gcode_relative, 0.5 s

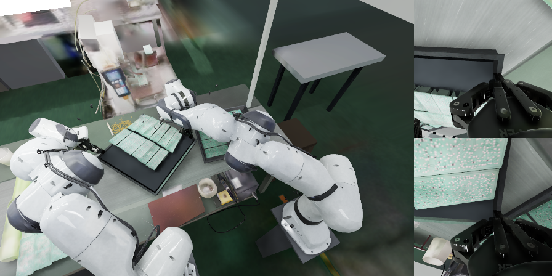R 602 14 59, -30 -10 -95, 61 -78 -11, 3. L 689 503 59, 9 -36 -93, 78 60 -16, 3. Camera -52 179 956, 55 -22 -81, -38 -93 0

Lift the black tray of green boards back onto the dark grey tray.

T1 G91 G1 X0.3 Y-0.6 Z0.6 A0.1 B0.6 C0.1 S17.9
T2 G91 G1 X0.0 Y0.0 Z0.0 A0.0 B0.0 C0.0 S0.0
